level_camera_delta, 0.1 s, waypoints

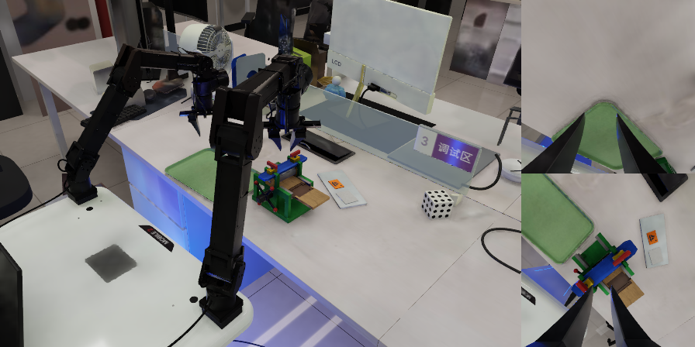R 65 554 958, 0 96 26, 100 0 3, 23. L -187 692 1292, 0 100 -1, 99 0 10, 40. Camera 754, 0 55 83, 100 0 0

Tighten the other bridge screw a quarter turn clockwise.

R485503488506459505501 L500500500500500500501
